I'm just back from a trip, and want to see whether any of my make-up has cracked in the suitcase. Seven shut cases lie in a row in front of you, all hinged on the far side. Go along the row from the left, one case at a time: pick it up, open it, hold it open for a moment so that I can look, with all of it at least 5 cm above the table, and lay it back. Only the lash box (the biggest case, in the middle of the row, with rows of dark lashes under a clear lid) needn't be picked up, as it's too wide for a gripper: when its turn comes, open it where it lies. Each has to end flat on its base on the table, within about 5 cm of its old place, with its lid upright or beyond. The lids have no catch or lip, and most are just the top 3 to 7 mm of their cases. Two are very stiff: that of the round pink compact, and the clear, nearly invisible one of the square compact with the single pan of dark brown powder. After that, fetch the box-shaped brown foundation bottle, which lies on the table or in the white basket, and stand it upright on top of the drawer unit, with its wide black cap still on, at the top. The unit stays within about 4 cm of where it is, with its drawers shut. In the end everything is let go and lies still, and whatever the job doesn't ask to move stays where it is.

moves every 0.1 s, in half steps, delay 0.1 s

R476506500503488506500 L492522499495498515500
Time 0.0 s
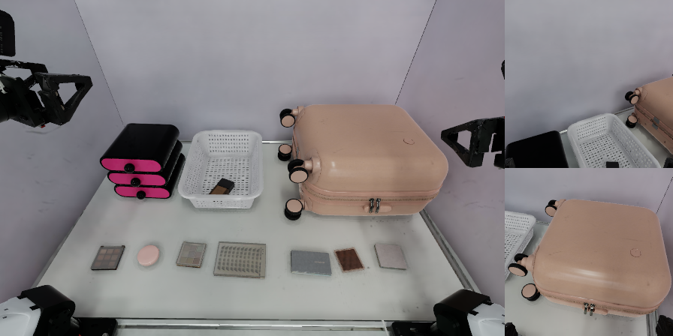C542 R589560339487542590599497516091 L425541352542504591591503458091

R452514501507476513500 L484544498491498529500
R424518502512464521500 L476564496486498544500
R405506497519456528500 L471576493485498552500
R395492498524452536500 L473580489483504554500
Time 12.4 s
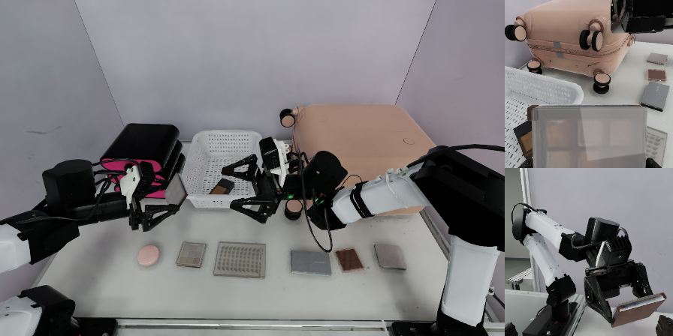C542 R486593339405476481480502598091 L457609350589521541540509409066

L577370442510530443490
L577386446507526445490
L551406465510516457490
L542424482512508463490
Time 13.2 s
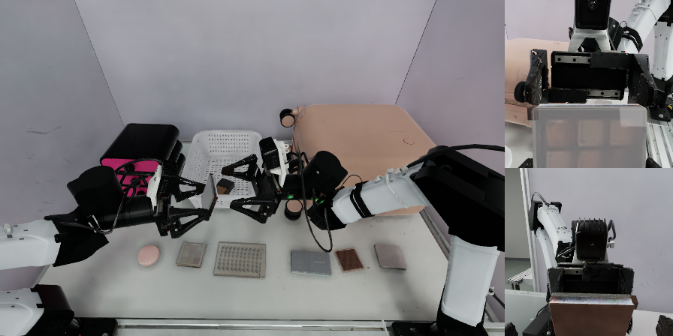C542 R486593339405476481480502598091 L477600339598500519519495402066

L513444507520492476490
L511444505518494476490
L510448503518494478490
L510452501516496480490
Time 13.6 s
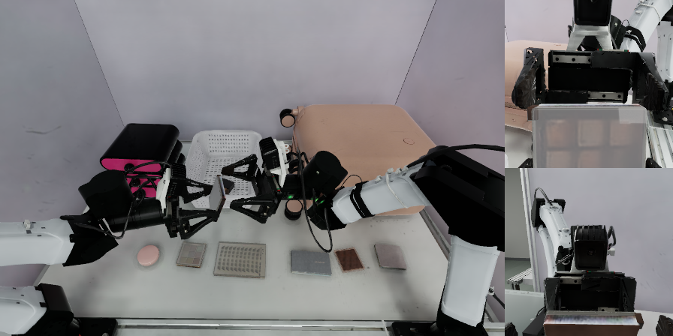C542 R486593339405476481480502598091 L481602339598498520520495402066

L508450501516494478490
L508450501516496478490
L508452501516496480490
L506452501514496481490
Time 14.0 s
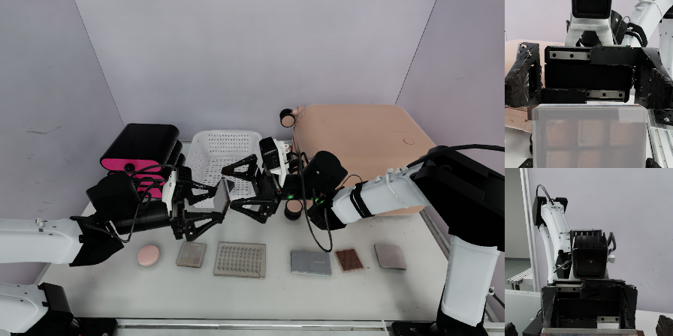C542 R486593339405476481480502598091 L483604340598498520520495402066

L506448499516496480490
L506448497516496480490
L502446500516496480490
L498444500516496480490
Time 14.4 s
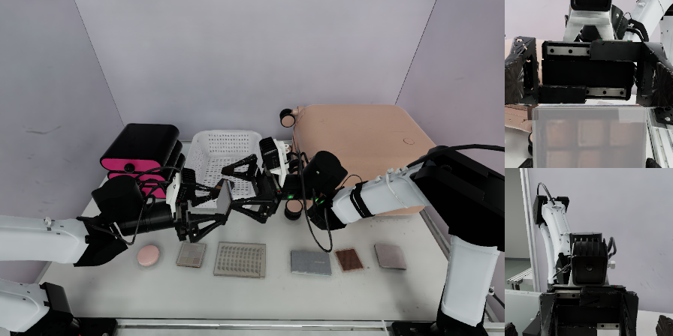C542 R486593339405476481480502598091 L485605339598498520520495402067

L496442500514496481490
L496444500514496481490
L496444500514496481490
L496448500514496482490
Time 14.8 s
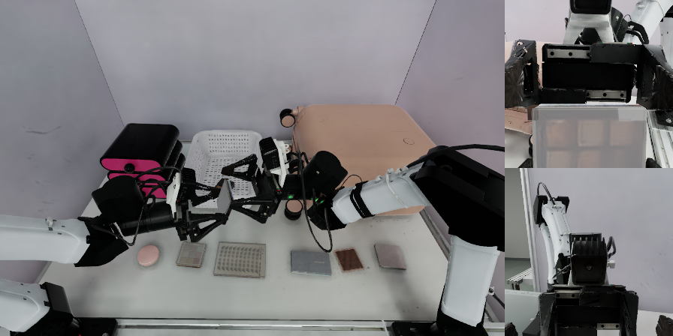C542 R486593339405476481480502598091 L485605340598497520520496402067

L498456498511498485490
L498464496509498489490
L498474496505500491490
L498482498
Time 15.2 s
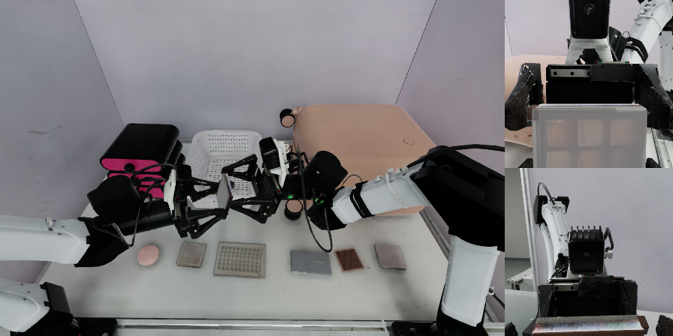C542 R486593339405476481480502598091 L485600340597490522522499402067

L498490500
hold
hold
hold
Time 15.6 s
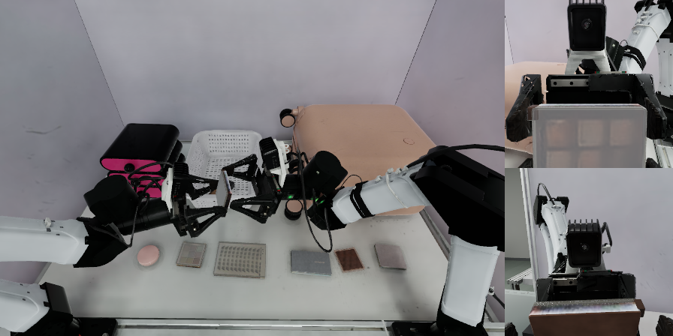C542 R486593339405476481480502598091 L484598339597488522522500402067

R500500500500500500462
R500500500500500500462
R500500500500500500475
R500500500500500500487
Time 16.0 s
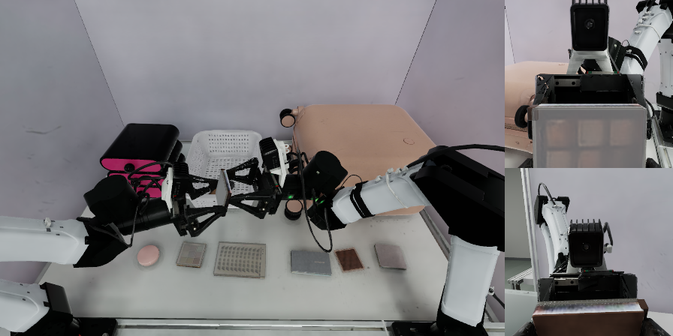C542 R486593339405476481480502598067 L484598340597488522522500403067

R500500500500500500487
R500500500500500500487
L502502498500502502508
L502502498
hold
L502502498
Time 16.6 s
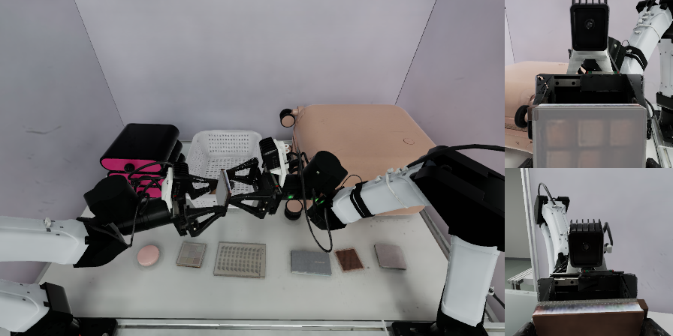C542 R486593339405476481480502598067 L484598340597488522522500403067

L504502496
L500500496498508502500
L498500496498514500500
L493500495496524500500
L491500489494534499500
R504500496 L489500487492542499500
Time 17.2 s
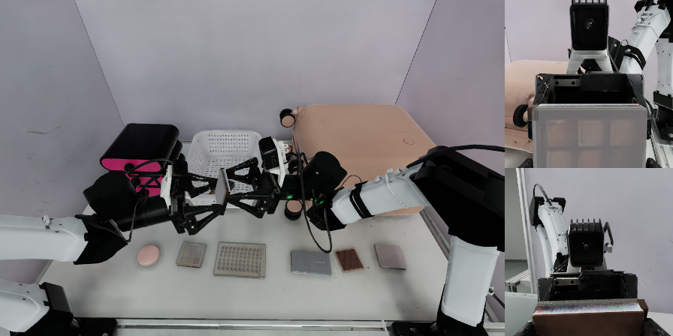C542 R486593340405475483482503598067 L484598340598489519519499402067

R505500489502494498490 L488500483490548497500
R503500494 L486498485490546497500
R503500494 L487498487492546497500
R503500494 L487498489494538497500
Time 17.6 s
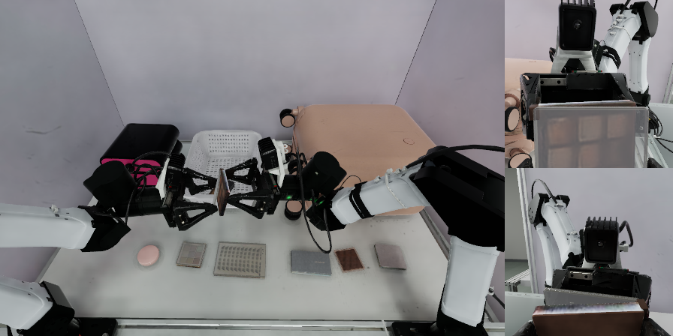C542 R486593339405475482481503598067 L482598340599489500499493400068

R504500496 L489498491496532496500
R502498496 L497498492500506498515
L506500495506484497515
R500496502 L512500503510464499516
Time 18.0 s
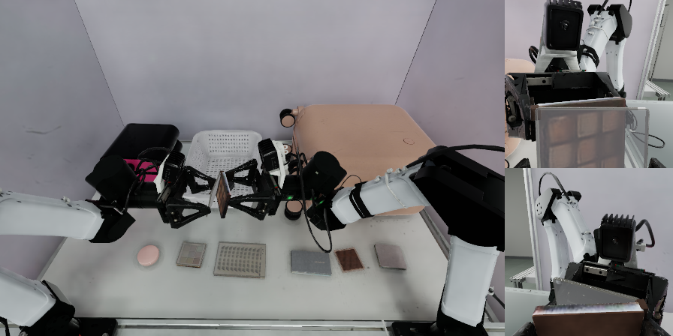C542 R486594338405477479478502597067 L481597339598488487486491401077

R501494506498506502490 L515510511510450501505
R501494506498506504490 L510528521505440506500
R501494508498506502490 L503540532503432510500
R501494508498506502490 L491540535503430510500
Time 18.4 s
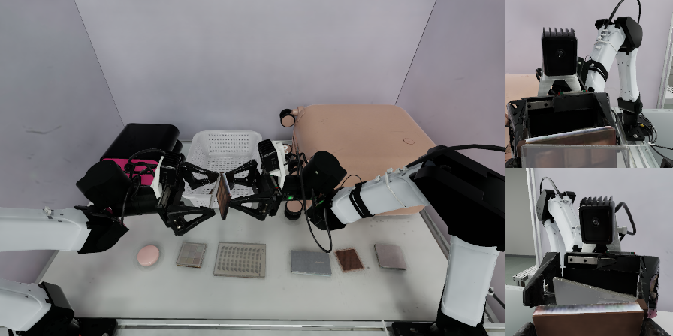C542 R486594338405477478477502597067 L482592336599484501501499400087

R501494508498506502490 L479538536505430510500
R501494506498506502490 L472534541505428512500
R500496504 L468534543505428512500
L468534545505426514490
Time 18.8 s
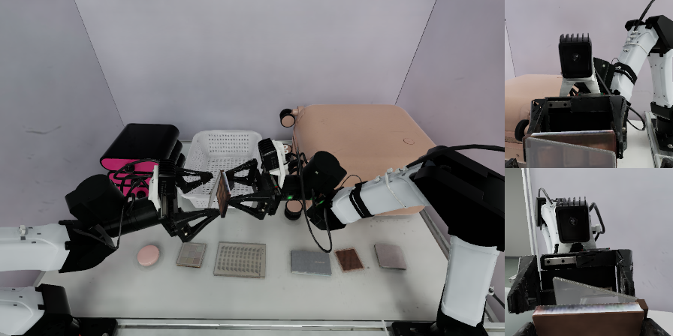C542 R486594339405476481479503598067 L481591335595482524525504403087

L467540548505426514490
R502498498 L465542552502436516487
R502498496 L461540554501448514494
L449532557499464512490
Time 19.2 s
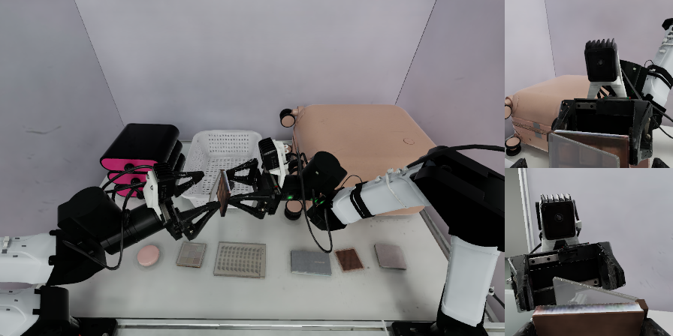C542 R486593339405476482481503598067 L479590337587482546548508412074

L449528549497480510494
L454530541495488511500
L467536527493504511487
R500500496 L481546516489522513487
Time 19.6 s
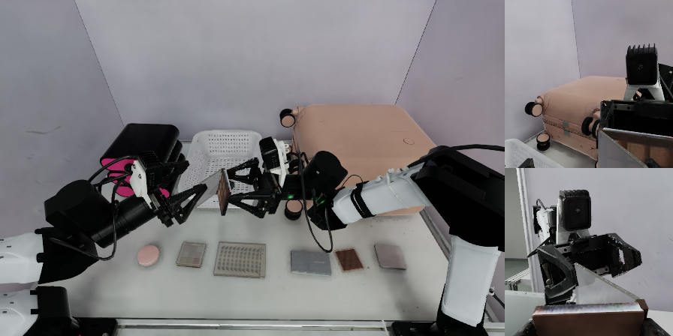C542 R486593340405476483481503598067 L472587344581480555557509418066

R500500496 L489548511485538512476
R500500496 L493546509481548510484
R500500496 L504540498479556508474
R500500496 L513536491479560506484
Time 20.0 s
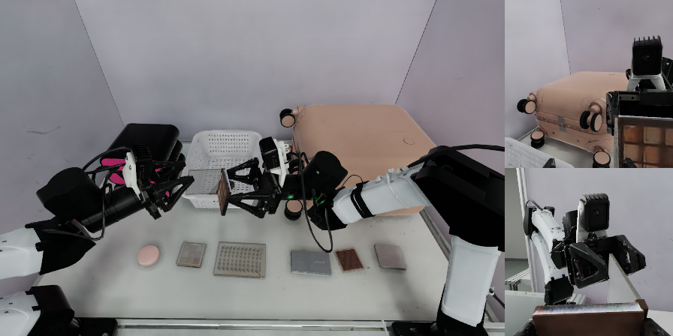C542 R486593340405476483481503598067 L467589348588485544546508411036

R500500496 L518518482482560500477
R500500496 L520502476487560495486
L516494478493544495492
L508492483497528494500
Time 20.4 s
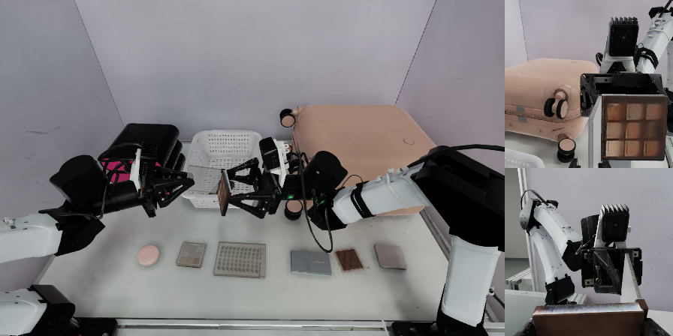C542 R486593340405476482481503598067 L469594348597490520520499402009

L503492494497522494491
L501496508496524496491
L502500516496516496500
R499500506 L505502506498514498500
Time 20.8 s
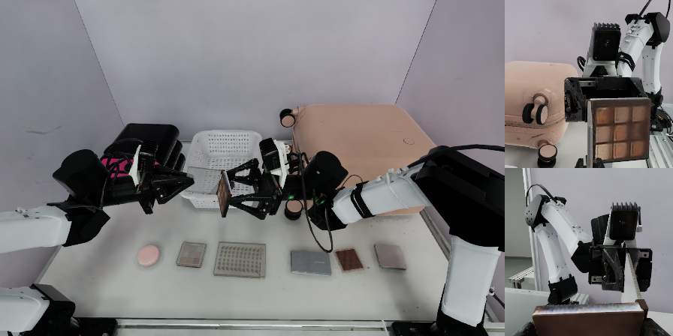C542 R487593339405476480479502598067 L469593346599489508507496400002

R499500506 L502504502
R498500504 L500502504
R499500506 L502502504
R499500506 L502502504
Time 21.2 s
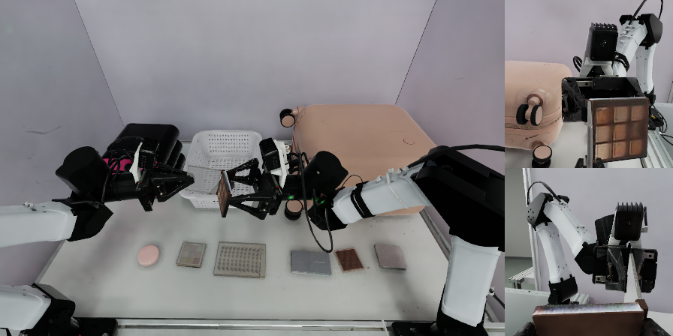C542 R487593339405476480479502598067 L469593347599489505504495400002

R499500506 L502502504
R499500506 L502500504
R498500504 L502500504
R498500504
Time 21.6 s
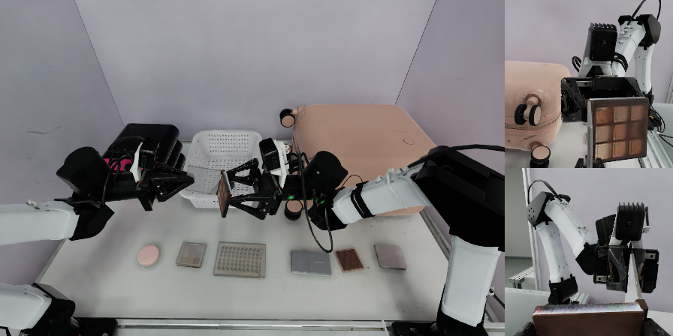C542 R486593339405476480479502598067 L469593347599488503503495400002

R498500504
R498498504
R498498504
R498498504500502500526
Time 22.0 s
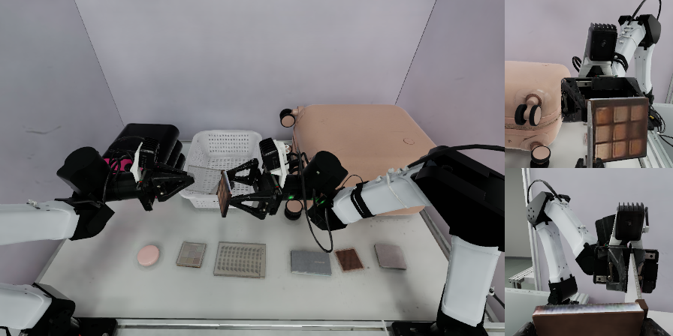C542 R486593339405476480479502598067 L469593347599488503503495400002

R500500504500502500526
R500500500500500500521
R501502494
R501502492502494500500
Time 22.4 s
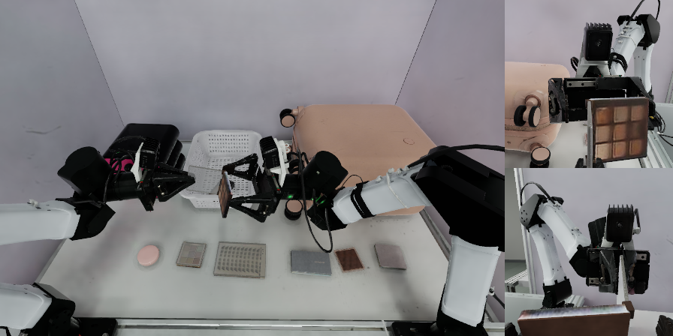C542 R486593340404475484483503598091 L470593347599488503502495400002

R501502490502494500500
R511506493502494500500
R520508496502494500500
R526510497 L478500500500492504499
R530514499 L457498496499486506499
R526512497 L437502496500472516499
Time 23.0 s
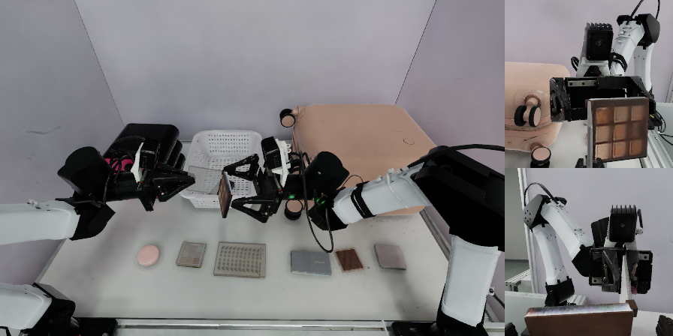C542 R487593340405475482481503598091 L469593347599488504503496400002

R518506494 L425514495498464522499
R511502491 L428546499491458533499
R509502491 L431574511482456540499
R509502491 L432594521474456545499
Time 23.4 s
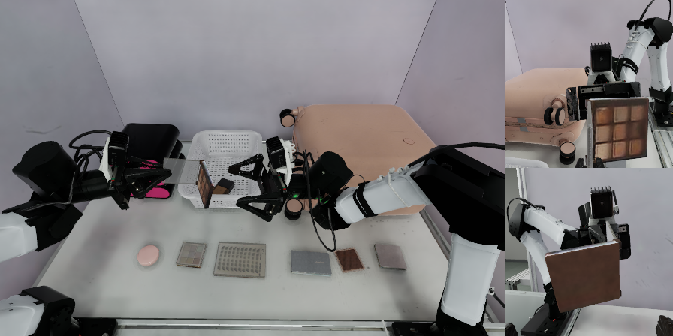C542 R489594341405475483482503598091 L458586344598492519519507402002

R509504491 L430594523473456547499
R507502493 L428584519477460549499
R506502495 L429578511479464550499
L428578505479470552499
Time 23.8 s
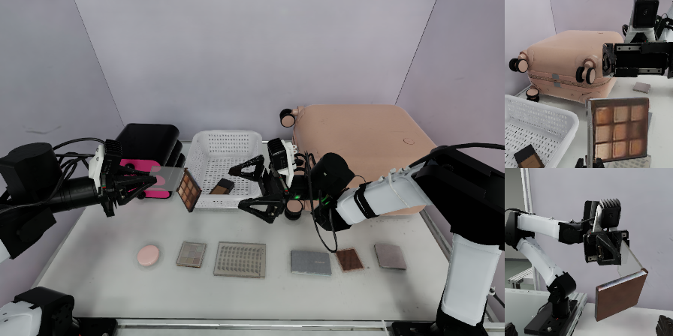C542 R490594340405475481480502598091 L449593348592509538537506407002

L428578501479474554499
L425578497477478555499
L425576495475482555499
L425576493471488555499
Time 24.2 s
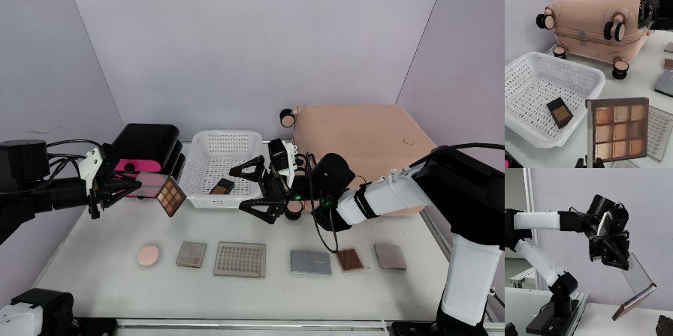C542 R490594339405475480479502598091 L437600351578534552551513415002

L425576491469492553499
L424572487467498554499
L426572483465502552499
L426566479463510548499
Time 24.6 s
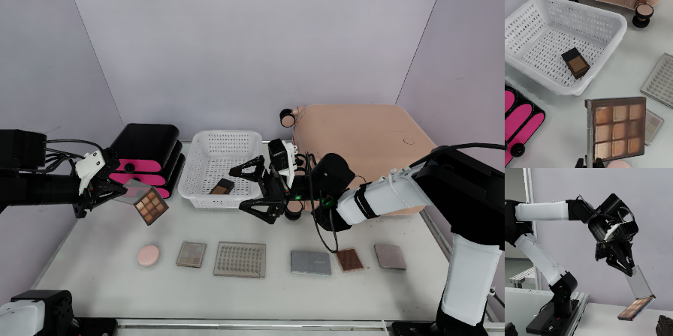C542 R490594339405475480479502598091 L427607353564556553553517417002

L428564479460514546499
L427564477458520540499
L431562473457524536499
L435560470455530531499
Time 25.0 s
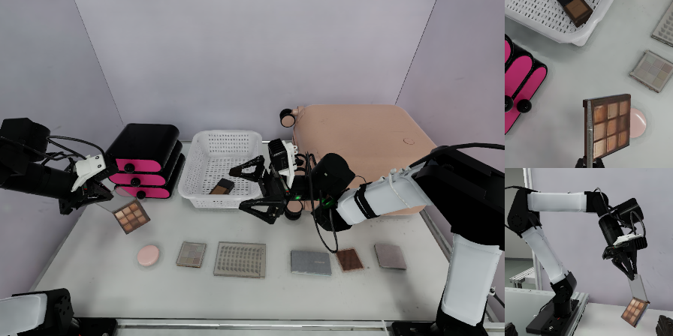C542 R490594339405475480479502598091 L414616355548579539546515413002

L441558468454534527499
L449556469454538521499
L454556466453540515499
L462554466455544511499
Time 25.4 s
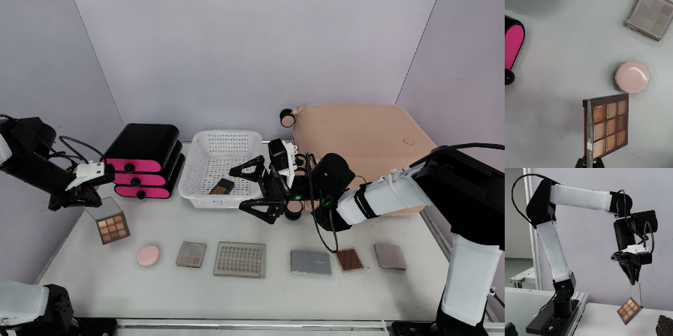C542 R490594339405475480479502598091 L405624356539590520535506406002

L470554463454546507499
L482550462458548502499
L492546461458548498499
L496556462465536495499
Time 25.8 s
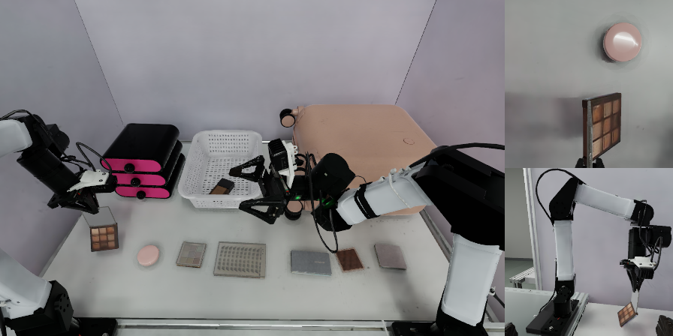C542 R490594339405475480479502598091 L398634358534594495512490401002

L501566466471526495499
L505568465477516494499
L507570465481508496499
L507564465483504494499
